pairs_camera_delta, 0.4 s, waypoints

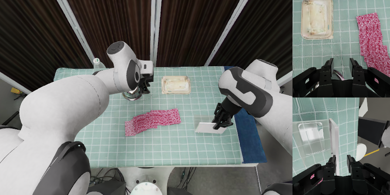R 328 125 754, -27 74 61, -5 62 -78, 23. L 6 -50 843, 35 39 85, -4 92 -40, 33. Camera 896, -1 -40 -92

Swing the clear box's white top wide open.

R: position x=-3 y=+35 z=-12 rotation rx=+16.6 ry=+1.0 rz=-0.1 | L: position x=+0 y=+0 z=+0 grip=+1
